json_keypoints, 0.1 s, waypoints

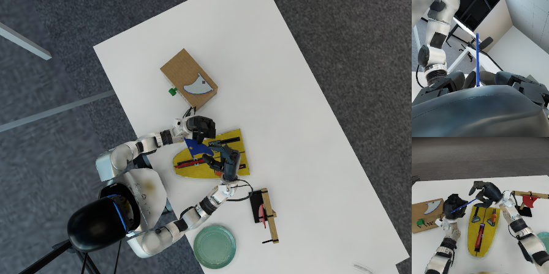R 300 50 231, -64 76 8, 60 44 67, 39, tips -24 58 122, -25 111 123, -53 48 55. L 282 85 216, -40 -76 51, 56 24 80, 3, tips 21 76 118, 25 97 115, 58 47 55. Camera 298 64 1049, 2 4 -100, 92 -40 0
{"right": {"points": [377.4, -41.6, 221.9, 282.7, 37.0, 211.2, 317.6, 62.6, 250.8], "thumb": [-24.4, 58.1, 122.5], "index": [-24.8, 110.9, 123.2], "middle": [-53.4, 47.6, 54.9]}, "left": {"points": [330.2, 176.6, 155.1, 288.9, 87.7, 225.4, 275.9, 82.2, 206.8], "thumb": [20.8, 76.5, 117.6], "index": [25.4, 97.1, 115.3], "middle": [58.0, 47.0, 55.3]}}

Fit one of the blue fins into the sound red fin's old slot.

{"right": {"points": [374.7, -40.0, 215.4, 280.9, 39.5, 207.1, 315.2, 63.9, 244.5], "thumb": [-24.6, 57.4, 122.5], "index": [-24.7, 110.2, 123.1]}, "left": {"points": [329.8, 176.1, 153.8, 287.9, 87.3, 223.5, 276.7, 82.4, 207.7], "thumb": [20.9, 76.0, 117.7], "index": [25.6, 97.8, 115.6]}}
